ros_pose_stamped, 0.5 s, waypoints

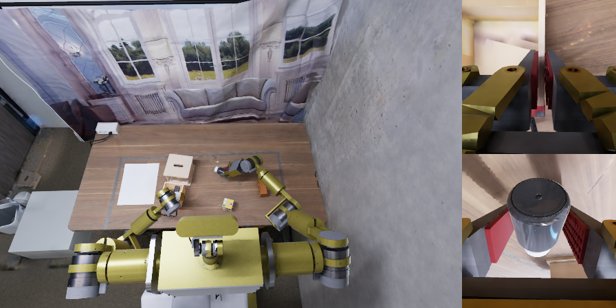R 613 -48 30, 26 51 -82, -89 46 1, 44. L 430 201 97, 33 -5 -94, -18 -98 -1, 5. Camera -148 -44 1482, 52 -3 -85, -5 -100 1
right_pose: {position: {x: 0.6131, y: -0.0485, z: 0.0304}, orientation: {x: -0.497, y: 0.814, z: 0.160, w: 0.255}}
right_gripper: {position: 0.0441}
left_pose: {position: {x: 0.4296, y: 0.2006, z: 0.0967}, orientation: {x: 0.981, y: -0.091, z: 0.171, w: 0.011}}
left_gripper: {position: 0.0053}

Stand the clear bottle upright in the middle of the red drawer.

right_pose: {position: {x: 0.6000, y: -0.0900, z: 0.1085}, orientation: {x: -0.465, y: 0.785, z: 0.204, w: 0.354}}
right_gripper: {position: 0.0315}
left_pose: {position: {x: 0.3972, y: 0.1087, z: 0.1529}, orientation: {x: 0.968, y: -0.182, z: 0.172, w: 0.030}}
left_gripper: {position: 0.0000}
